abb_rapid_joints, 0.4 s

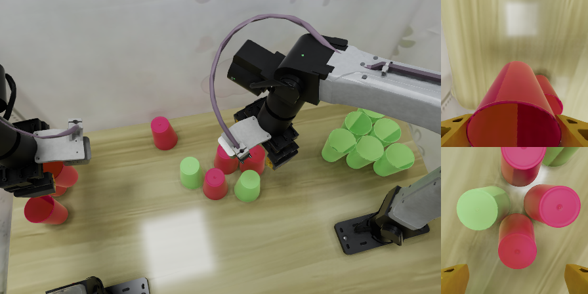R joints 42 94 78 -68 -11 -68, 213 -76 133, -7 21 -97, 94 35 1, 73. L joints 1 83 79 -83 0 92, 252 316 184, 6 0 -100, -100 1 -6, 58. Camera -5 61 713, 37 -10 -92, -25 -97 0
T_ROB_R: MoveAbsJ [41.9,94.4,78.0,-68.4,-11.2,-68.1], vmax, fine, tool0;
T_ROB_R: g_MoveTo 73.0;
T_ROB_L: MoveAbsJ [1.3,82.9,79.1,-82.8,0.3,92.1], vmax, fine, tool0;
T_ROB_L: g_MoveTo 58.5;

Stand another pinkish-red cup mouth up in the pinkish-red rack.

T_ROB_R: MoveAbsJ [41.5,95.3,77.9,-68.5,-10.2,-68.3], vmax, fine, tool0;
T_ROB_R: g_MoveTo 74.3;
T_ROB_L: MoveAbsJ [2.5,83.2,76.6,-82.6,0.4,92.7], vmax, fine, tool0;
T_ROB_L: g_MoveTo 48.3;
